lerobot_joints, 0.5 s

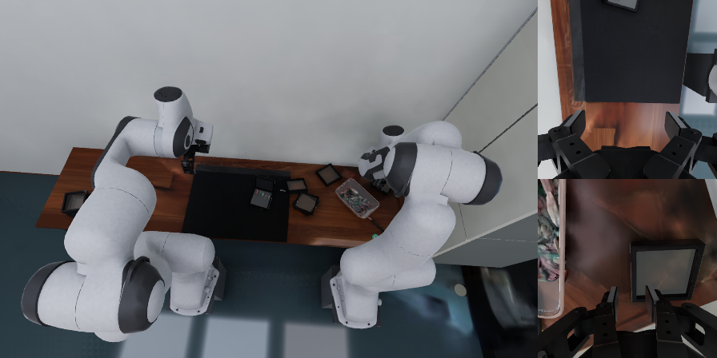R joints 2 11 -17 -145 -22 149 -98, 417 -451 68, -13 -22 -97, 85 -52 0, 30. L joints 0 -41 -1 -154 1 113 44, 330 309 311, 1 2 -100, -100 0 -1, 85. Camera -178 17 1156, 47 3 -88, 7 -100 1
{"right_j1.pos": 2.1, "right_j2.pos": 11.2, "right_j3.pos": -16.7, "right_j4.pos": -144.6, "right_j5.pos": -21.8, "right_j6.pos": 149.1, "right_j7.pos": -98.4, "right_grip.pos": 35, "left_j1.pos": -0.2, "left_j2.pos": -41.2, "left_j3.pos": -0.6, "left_j4.pos": -154.1, "left_j5.pos": 0.8, "left_j6.pos": 113.3, "left_j7.pos": 44.1, "left_grip.pos": 100}

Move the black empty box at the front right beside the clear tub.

{"right_j1.pos": 1.7, "right_j2.pos": 17.7, "right_j3.pos": -16.4, "right_j4.pos": -142.9, "right_j5.pos": -22.0, "right_j6.pos": 153.6, "right_j7.pos": -97.4, "right_grip.pos": 35, "left_j1.pos": -0.2, "left_j2.pos": -41.2, "left_j3.pos": -0.6, "left_j4.pos": -154.1, "left_j5.pos": 0.8, "left_j6.pos": 113.3, "left_j7.pos": 44.1, "left_grip.pos": 100}
